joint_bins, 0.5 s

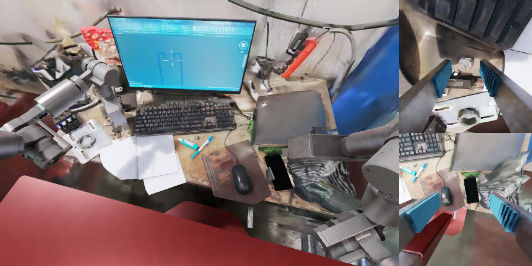R joints 140 -105 53 111 16 -140 -139, 332 -201 259, 34 8 -94, 21 -98 0, 74. L joints -119 -70 121 -70 -31 89 31, 431 442 33, 0 -1 -100, -78 -63 1, 44. Torso joints 194. Base. Head 15 60. Camera 55 20 724, 50 11 -86, 24 -97 1

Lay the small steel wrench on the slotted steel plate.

128 128 128 128 128 128 128 255 129 127 128 133 129 123 130 151 128 128 128 128 128 128
